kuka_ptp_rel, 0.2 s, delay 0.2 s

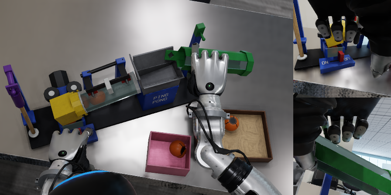R joints -18 -55 10 -23 -55 48 4, 356 -299 197, 75 -1 -66, -62 33 -71, 46, tips 8 -74 140, 8 -138 138, 15 -88 86, 26 -93 78, 38 -100 70. L joints -42 31 -52 -34 67 52 -46, 269 -23 79, -4 -42 -91, 96 -25 7, 64, tips -2 65 132, -2 151 131, 11 95 81, 26 99 78, 41 103 69. Camera 2 12 865, 40 -24 -89, -34 -94 9

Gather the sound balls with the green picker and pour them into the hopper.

R: PTP_REL {A1 0.66, A2 4.81, A3 -4.09, A4 -0.03, A5 4.59, A6 -1.16, A7 -3.03}
R: GRIP(0.0)
L: GRIP(66.1)
